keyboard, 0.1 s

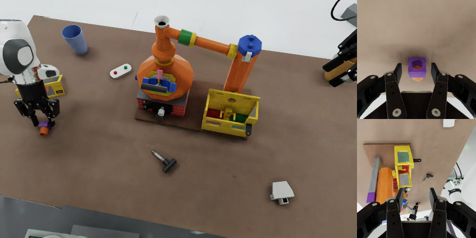R 351 410 327, -53 85 -9, -12 -18 -98, 48. L -475 740 360, -2 86 -50, 100 0 -3, 56. Camera 763, 1 89 46, 100 -1 0

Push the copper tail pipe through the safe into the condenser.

L> x40
